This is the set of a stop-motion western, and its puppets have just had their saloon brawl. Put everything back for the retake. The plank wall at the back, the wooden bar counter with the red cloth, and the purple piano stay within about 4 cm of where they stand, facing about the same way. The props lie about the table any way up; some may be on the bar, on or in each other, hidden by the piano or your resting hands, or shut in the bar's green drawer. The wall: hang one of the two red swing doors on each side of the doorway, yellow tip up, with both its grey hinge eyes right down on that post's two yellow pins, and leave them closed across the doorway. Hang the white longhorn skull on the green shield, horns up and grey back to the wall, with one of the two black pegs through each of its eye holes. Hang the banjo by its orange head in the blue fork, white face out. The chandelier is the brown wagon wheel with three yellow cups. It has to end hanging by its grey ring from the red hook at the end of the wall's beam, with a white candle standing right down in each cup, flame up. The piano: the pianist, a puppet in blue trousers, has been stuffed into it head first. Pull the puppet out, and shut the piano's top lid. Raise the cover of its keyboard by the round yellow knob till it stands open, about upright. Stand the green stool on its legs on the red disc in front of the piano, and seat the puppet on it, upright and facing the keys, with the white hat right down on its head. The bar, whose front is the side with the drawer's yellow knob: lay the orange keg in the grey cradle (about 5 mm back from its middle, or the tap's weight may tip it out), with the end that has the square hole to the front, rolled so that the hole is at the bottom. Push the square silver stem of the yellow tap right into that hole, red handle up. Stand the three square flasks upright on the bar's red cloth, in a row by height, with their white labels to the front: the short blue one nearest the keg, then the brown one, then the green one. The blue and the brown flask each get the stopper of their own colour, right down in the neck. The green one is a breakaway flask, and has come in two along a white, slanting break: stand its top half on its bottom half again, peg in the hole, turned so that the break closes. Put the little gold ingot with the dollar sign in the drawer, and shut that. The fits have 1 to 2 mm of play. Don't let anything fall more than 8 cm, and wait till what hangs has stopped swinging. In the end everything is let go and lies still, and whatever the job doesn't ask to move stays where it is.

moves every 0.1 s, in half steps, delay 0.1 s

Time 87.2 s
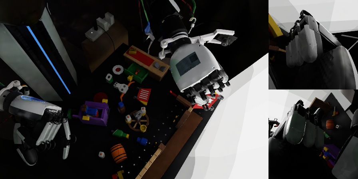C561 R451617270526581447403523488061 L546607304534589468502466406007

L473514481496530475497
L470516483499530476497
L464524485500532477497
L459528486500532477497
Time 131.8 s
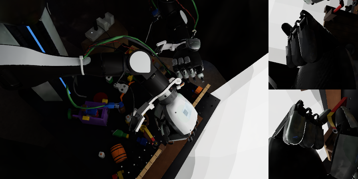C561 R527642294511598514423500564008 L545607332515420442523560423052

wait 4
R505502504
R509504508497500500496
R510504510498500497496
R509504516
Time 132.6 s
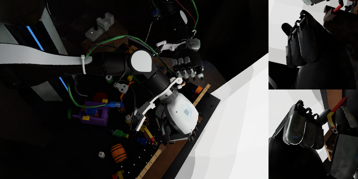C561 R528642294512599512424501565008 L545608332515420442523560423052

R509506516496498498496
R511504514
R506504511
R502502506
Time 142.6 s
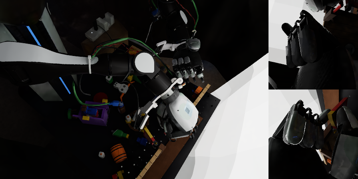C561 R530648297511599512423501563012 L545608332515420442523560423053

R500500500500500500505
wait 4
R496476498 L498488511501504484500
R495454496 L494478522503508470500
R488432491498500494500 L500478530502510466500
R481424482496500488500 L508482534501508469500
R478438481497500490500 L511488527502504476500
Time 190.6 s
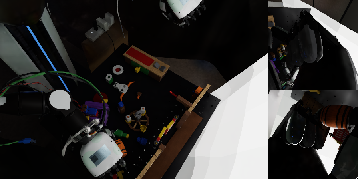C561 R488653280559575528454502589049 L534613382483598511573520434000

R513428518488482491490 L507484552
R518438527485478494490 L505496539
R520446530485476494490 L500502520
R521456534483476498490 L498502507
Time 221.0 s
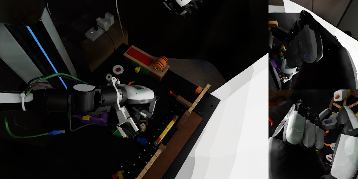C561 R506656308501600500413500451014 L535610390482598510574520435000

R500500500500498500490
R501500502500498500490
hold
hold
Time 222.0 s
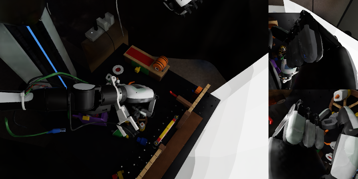C561 R505655309499600500413499450014 L535610390482598510574520435000

R504468495
R505480494
R502492493
R502494496
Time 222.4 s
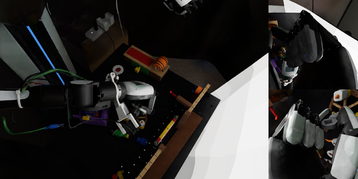C561 R505652309499600500414499450014 L535610390482598510574520435000

R502494496
R502494496
R504494495
R504494495
R504494495
R502494496
R502494496
R502496496
R502496496
R502496496
R520470513502494499490
R536444528500486497490
R553444543501480494490
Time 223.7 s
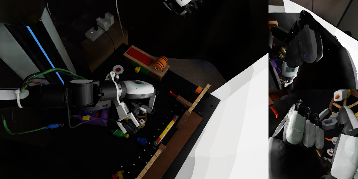C561 R506649310498600500415499447014 L535610390482598510574520435000

R556460558501476494490
R544482552500480497490
R542488549502482499490
R541490544503482498490
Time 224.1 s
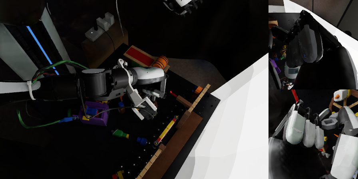C561 R515643319501600500423501436014 L535610390482598510574520435000

R541490537500484497490
R531492527502490499490
R529494518502492499490
R529492508
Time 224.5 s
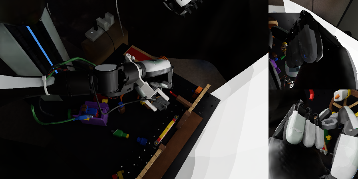C561 R521642325502600501430502429014 L535610390482598510574520435000

R527492502500496500490
R524492502
R521492502500496497490
R520494503
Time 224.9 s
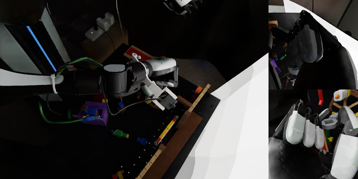C561 R525641325502600501432503426014 L535610390482598510574520435000

R517494502500498500490
R518494501500496500490
R514494502
R508496501
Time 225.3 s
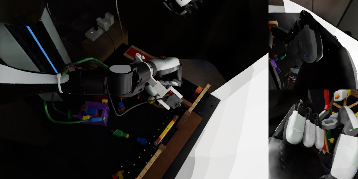C561 R528641325502600501434502425014 L535610390482598510574520435000

R504496502
R503496500
R502496499
R502496499
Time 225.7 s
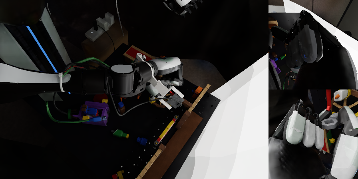C561 R528641325502600501434502425014 L535610390482598510574520435000

R502496499
R502496499
R502496499
R502496499
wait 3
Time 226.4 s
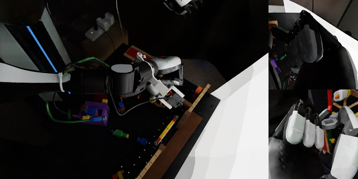C561 R528640325502600501434503425014 L535610390482598510574520435000

hold
R505500496
R510502493
R512502489500502500490
R512502489
R506502495
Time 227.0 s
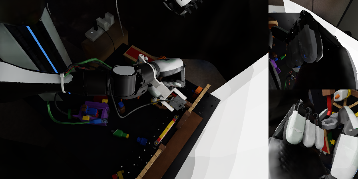C561 R530640323503600502433503426014 L535610390482598510574520435000

R502502499
hold
hold
hold
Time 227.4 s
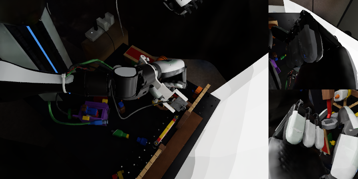C561 R530640323503600502433503426014 L535610390482598510574520435000

hold
hold
R500504500
R502506499500502500490
R503506498
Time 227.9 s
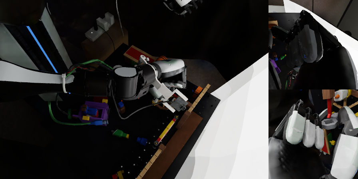C561 R531640323503600502433503426014 L535610390482598510574520435000

R505504496500500503490
R506502495
R510500493
R511498494
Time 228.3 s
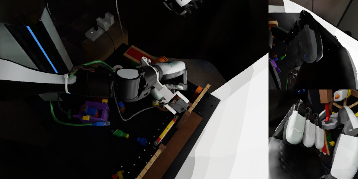C561 R531641322501600501433502426014 L535610390482598510574520435000

R511498494
R511500494
R511502494
R509504496
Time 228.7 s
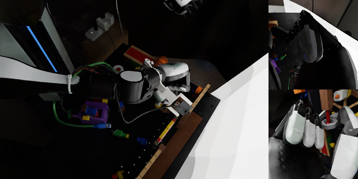C561 R533641320502600501433502426014 L535610390482598510574520435000

R508508497
R503512498
R500514500
R498510501
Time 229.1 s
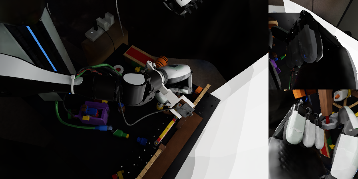C561 R535642319502600501433502426014 L535610390482598510574520435000

R498504501
hold
hold
R500502500500500500515
R500502500500500500515
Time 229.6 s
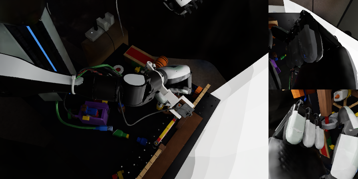C561 R535643320502600501433502426014 L535610390482598510574520435000

R499502498500500500511
R499502498500500500507
R497502500500500500506
R497504500500500500505
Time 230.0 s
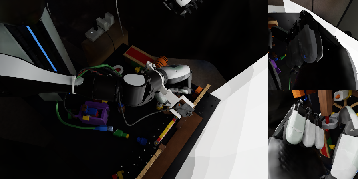C561 R535643320502600502433503426017 L535610390482598510574520435000

R499504498500500503505
R499504498500500503505
hold
hold
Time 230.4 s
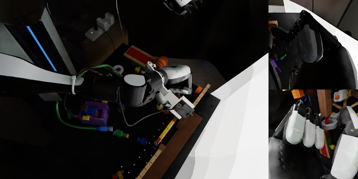C561 R535643320502600502433503426018 L535610390482598510574520435000

hold
R498498501500500500517
R499492498500500500517
R499488498500500500527
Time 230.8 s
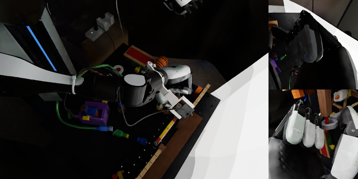C561 R535643320502600502433502426026 L535610390482598510574520435000

R500488500500500500523
R500480500500500500517
R499470498500500500511
R500452500499500498508
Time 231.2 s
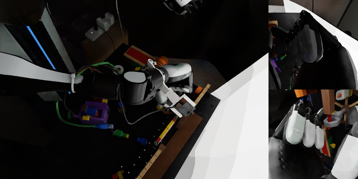C561 R535640320501600502433502426041 L535610390482598510574520435000

R502440499500500497506
R493428488508506491506
R486424475514512485505
R469448456518522487500
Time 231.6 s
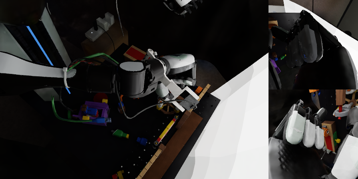C561 R534629320504600505432506427043 L535610390482598510574520435000

R458472441521530492500
R452492433521534494500
R451502435522534496500
R451508439522534499496
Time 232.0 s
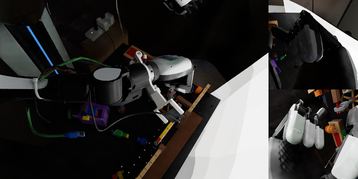C561 R528622313513598518421521443043 L535610390482598510574520435000

R450512440520534500500
R452512443520534500500
R452514446521534502500
R453516445520536503500
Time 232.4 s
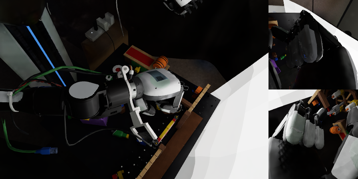C561 R521624304518594530411528465043 L535610390482598510574520435000

R452518446520536503500
R453518448518536501500
R453520448518536504500
R451522449518536504495
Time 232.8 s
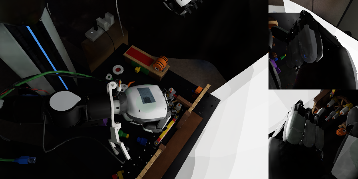C561 R513626296525589539405530492043 L535610390482598510574520435000

R454520449517534502495
R454522452517536502495
R455524451515536504500
R455524454515536504500
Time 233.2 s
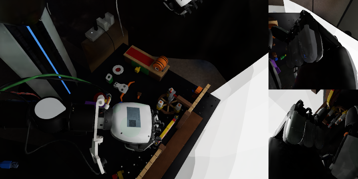C561 R505631287534584543406527521039 L535610390482598510574520435000

R455524454516536505500
R455526454515536506495
R458526454514536505495
R460526457512536506495
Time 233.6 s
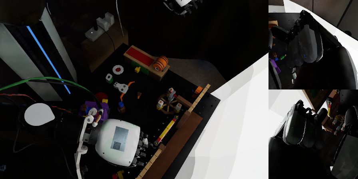C561 R498634280541580544412521543036 L535610390482598510574520435000

R461526459512534506500
R465526464511532504500
R465526464509530506500
R466530465509532506495
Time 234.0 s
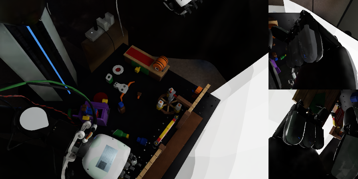C561 R492639273548577541424514563034 L535610390482598510574520435000

R469530466509532506495
R470534467508530507495
R473534471506528508500
R474542469506530508500
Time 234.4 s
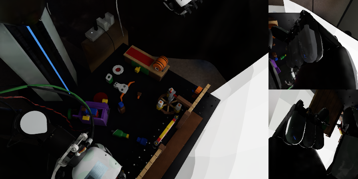C561 R486645267554577535438507579029 L535610390482598510574520435000

R479544473506530508500
R484534482503520508500
R493530490500512507500
R499530496502510506500
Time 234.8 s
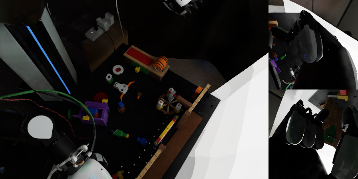C561 R482651262556578528453502588028 L535610390482598510574520435000

R502532499502508506500
R502528499501506504500
R500522500501504504500
R499520498501504504500
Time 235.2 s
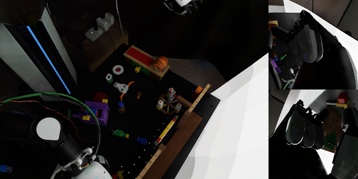C561 R482656261555580526457499590028 L535610390482598510574520435000

R499518498501504504500
R499518498501506504500
R499516498
R500512500
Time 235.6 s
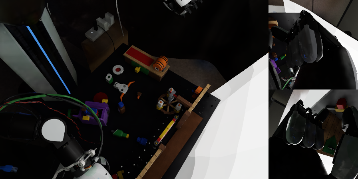C561 R482659261554580525460498592028 L535610390482598510574520435000

R500506500
hold
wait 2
R504512502501500502500
R508522504502500503500
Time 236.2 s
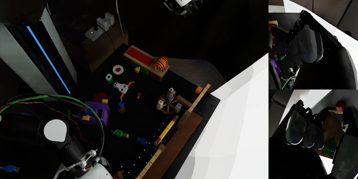C561 R482660261553581525461498592028 L535610390482598510574520435000

R509526508504500502500
R510522510
R509518508504498502500
R505514506
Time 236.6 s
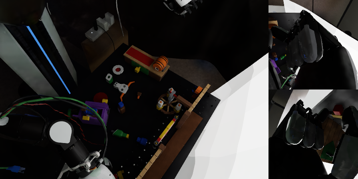C561 R484664261553581527461495592028 L535610390482598510574520435000

R505512504
R504514502
R504516502
R502512503
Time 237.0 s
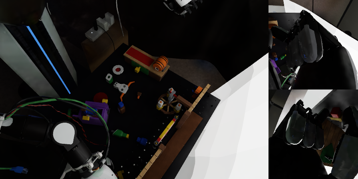C561 R485666262552581527461494592028 L535610390482598510574520435000

R501508504
R500506503
R498506504
R498506504
R498506504
R498506504
R499506506
R498504504
R498504504
R499504506
R498504504
R500504503
R500504503
R499504506
R498504504501500502475
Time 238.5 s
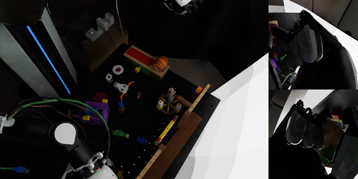C561 R485666261553581527461495592027 L535610390482598510574520435000

R499504506501500502475
R500502503500500500487
R501500502500500500490
R501500502500500500490
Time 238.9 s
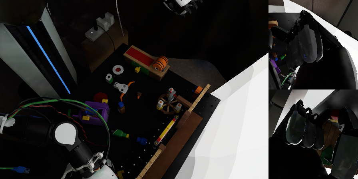C561 R485667261552581527461495592015 L535610390482598510574520435000

R501500502500500500490
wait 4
R500478500
R499454498
R500460497
R503474490
R497490490
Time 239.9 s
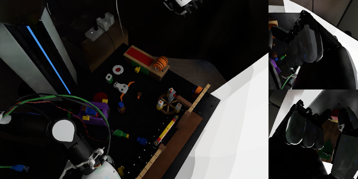C561 R485663263551581529459493591015 L535610390482598510574520435000

R497494492
R498494494
R498494494
R498496494
R498496494
R498496494
R499494496
R498494494
R499496496
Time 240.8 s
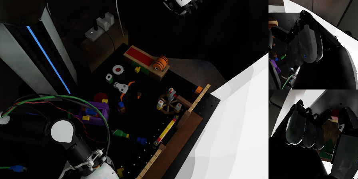C561 R485662263552581528460494591015 L535610390482598510574520435000

R499498496
R500498497
R500498497
R500496497
R500496497
R500498497
R500498497
R499498496
R499496496
R500496497
R502466506493498500490
R504434515490494500490
R511418532484486499490
R514422542479480498490
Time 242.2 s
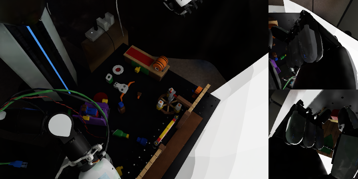C561 R485656264549584525457498590015 L535610390482598510574520435000

R514434555476476498490
R514444562474474499490
R512452566473472501490
R513458568473472501490
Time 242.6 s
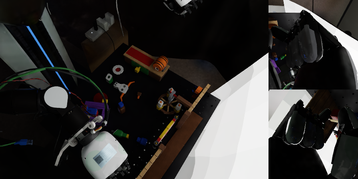C561 R488644274544588518442513581015 L535610390482598510574520435000

R515466569473472501490
R513472568473472501490
R513478570474472502490
R514480572474472502490
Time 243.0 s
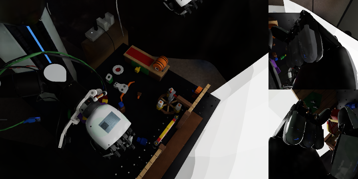C561 R490637286541591506427528562015 L535610390482598510574520435000

R514482572473472501490
R514484572473470501490
R513490570472470503490
R513492570472472503490
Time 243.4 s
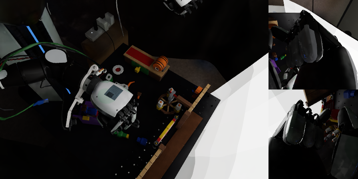C561 R492634297539592496418537544015 L535610390482598510574520435000

R514494572474472502490
R517496575474470502490
R515498574474468502490
R514498575474470502490
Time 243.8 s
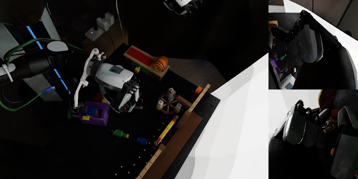C561 R495632308539591485411542520015 L535610390482598510574520435000

R511500572474470502490
R513502573474470502490
R514504572472470503490
R513506570474472502490
